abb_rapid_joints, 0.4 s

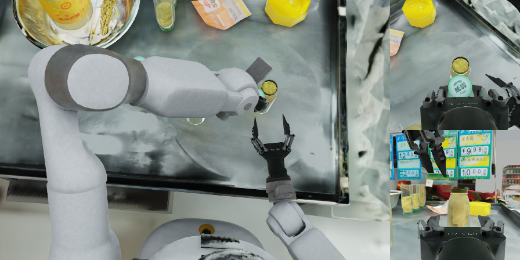R joints -84 58 -6 101 14 22 28, 450 -141 107, 98 18 -1, 18 -98 0, 80. L joints 126 84 -72 -101 -152 18 -22, 479 -87 199, 32 -28 -91, -64 -77 1, 50. Camera 93 45 1263, 25 2 -97, 9 -100 0
T_ROB_R: MoveAbsJ [-84.2,57.5,-6.4,100.6,14.1,22.0,28.1], vmax, fine, tool0;
T_ROB_R: g_MoveTo 79.7;
T_ROB_L: MoveAbsJ [126.2,83.9,-71.7,-100.7,-151.9,17.6,-21.8], vmax, fine, tool0;
T_ROB_L: g_MoveTo 49.9;

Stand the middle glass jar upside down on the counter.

T_ROB_R: MoveAbsJ [-80.9,58.7,-6.3,98.7,15.7,20.5,26.5], vmax, fine, tool0;
T_ROB_L: MoveAbsJ [130.6,82.9,-76.0,-96.4,-149.7,21.4,-24.8], vmax, fine, tool0;
T_ROB_L: g_MoveTo 9.4;
